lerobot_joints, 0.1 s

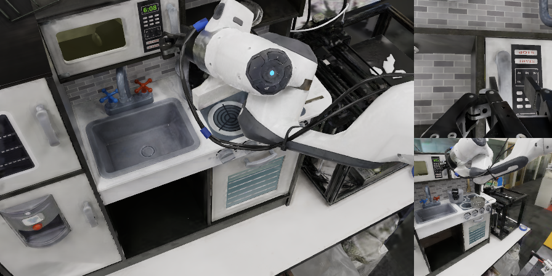R joints 11 7 7 -100 -52 166 54, 742 262 803, 90 11 -43, -12 99 1, 37. Camera 58 501 1399, 55 -25 -80, -41 -91 0
{"j1.pos": 11.1, "j2.pos": 7.2, "j3.pos": 7.2, "j4.pos": -100.0, "j5.pos": -51.9, "j6.pos": 166.1, "j7.pos": 54.4, "grip.pos": 43}

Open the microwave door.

{"j1.pos": 11.6, "j2.pos": 10.1, "j3.pos": 6.3, "j4.pos": -96.3, "j5.pos": -54.7, "j6.pos": 165.6, "j7.pos": 56.7, "grip.pos": 43}
